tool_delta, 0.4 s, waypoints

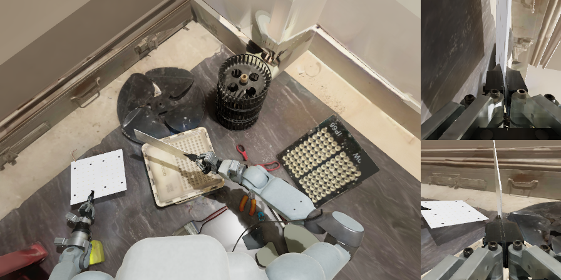R -98 1191 393, -90 19 38, 39 -2 92, 1. L -513 1368 278, 4 29 96, -9 -95 29, 2. Camera 1464, 0 93 36, 100 0 0

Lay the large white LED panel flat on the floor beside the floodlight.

R503486511504499467499 L507457513514501505511
